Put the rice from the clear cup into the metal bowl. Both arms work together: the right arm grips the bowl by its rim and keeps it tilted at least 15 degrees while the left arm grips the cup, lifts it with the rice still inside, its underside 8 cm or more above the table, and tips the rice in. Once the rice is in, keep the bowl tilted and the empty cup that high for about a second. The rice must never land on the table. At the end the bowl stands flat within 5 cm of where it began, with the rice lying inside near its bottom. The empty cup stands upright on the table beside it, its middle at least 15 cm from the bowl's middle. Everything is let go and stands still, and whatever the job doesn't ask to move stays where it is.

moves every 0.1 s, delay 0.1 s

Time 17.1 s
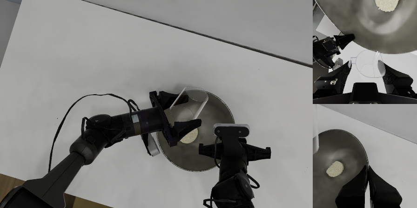C588 R550707242521584550598479494003 L523696256596519522471561573078

hold
L493499504491498498490
L486499508482496496490
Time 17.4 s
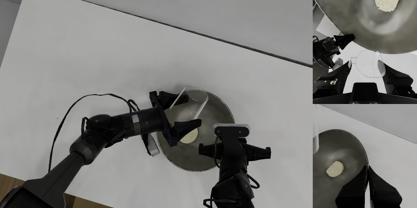C588 R550707242521584550598479494003 L523696256596519522471562573078

L478498512466491492490
L473497514455487489490
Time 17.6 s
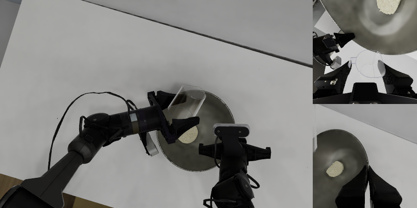C588 R550707242521584550598479494003 L521697258595520523470570565078

L472497513449484486490
L474498511447482485490
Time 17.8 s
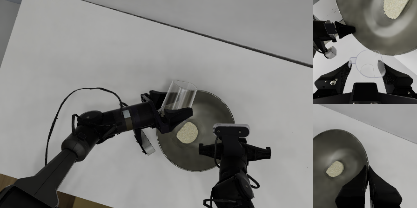C588 R550707242521584550598479494003 L517697260594521526469585543078

L476500510447480484490
L477501511447478483490
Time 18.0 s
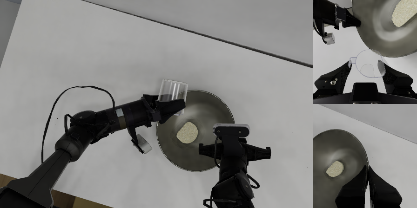C588 R550707242521584550598479494003 L512697262593522530474596507078

L478502512447475482490
L478503513448474482490
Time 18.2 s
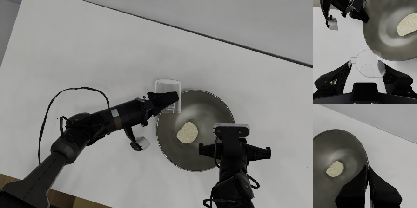C588 R550707242521584550598479494003 L509697264590524535484596476078

R502501500500501501497 L479505512449472480490
R503503499500501503497 L479506512450471479490
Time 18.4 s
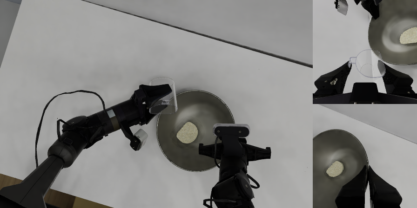C588 R550707242521584550598479494003 L506698266587527541497586449078

R507508499500501507497 L479508512451470478490
R511512499500500510497 L480509511452469476490
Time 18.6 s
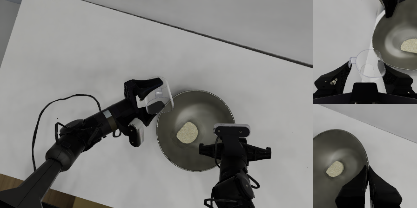C588 R551708242520585549598481493003 L502699268582530549516569430078

R513516499501499513497 L482512509455468475490
R514518498501499515497 L482515508456467474490
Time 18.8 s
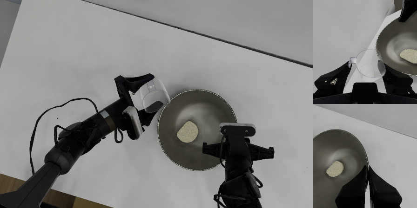C588 R552709242516586549599486492003 L500700270578532553532553421078

R513520497501499516497 L480524510461465475490
R512521497502499516497 L478533511466464476490
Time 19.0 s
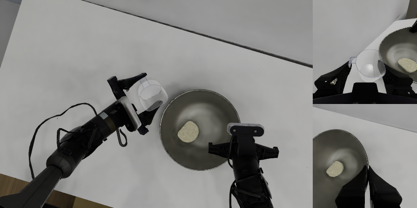C588 R555713241506587549600498491003 L497704271570536561557523421078

R510519498502498514497 L480544510478474484490
R509518498502498513497 L482553508488484491490
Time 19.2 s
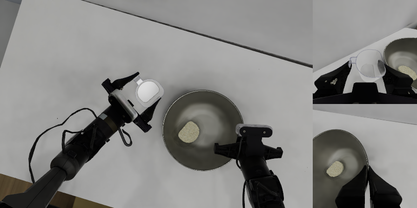C588 R557715241500587550599505491003 L494708273564538566569509428078

R505515499501498510497 L489546504496493496490
R503512499501498507497 L494536502500497497490
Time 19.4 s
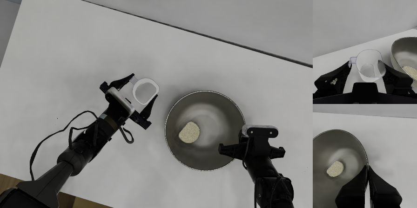C588 R558719241492586550599515491003 L492720273560542568575500434078

R502507499501499503497 L495522502501498498490
R501504499 L496514502
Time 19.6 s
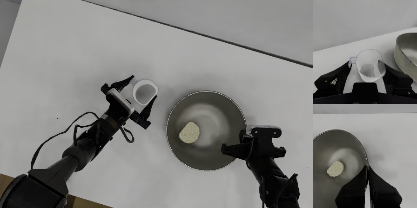C588 R559720241489585551598518492003 L492725273560542568575499434078

R501503499 L497505502
R501503499 L497501502
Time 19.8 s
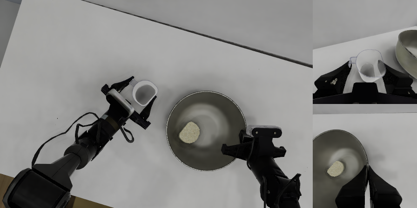C588 R559720241489585551598518492003 L491726273560541568575499434078

R500502499 L497501502
R500503499 L497501502
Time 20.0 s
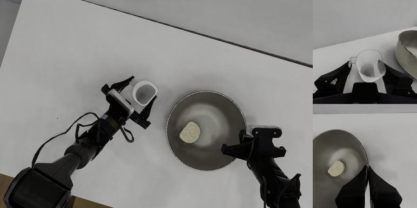C588 R559720241489585551598518492003 L491726273561541568575499434078

R501502499 L497500502
R501502499 L497501502
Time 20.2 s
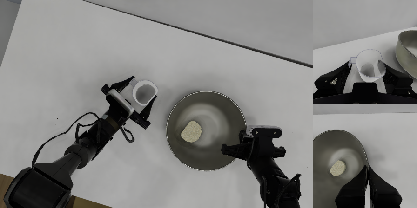C588 R559720241489585551598518492003 L491726273561540569575499434078

L497501501
L497501501
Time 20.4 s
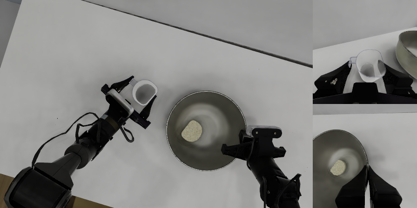C588 R559720241489585551598518492003 L491726274560540569576499435078

L498501500
hold
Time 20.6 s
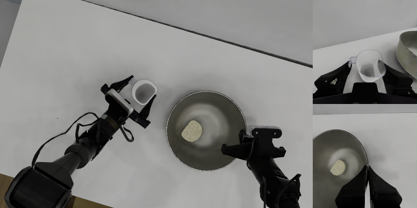C588 R559720241489585551598518492003 L491726274560540570576499435078

hold
R500501499500499500527 L500501499500500500523
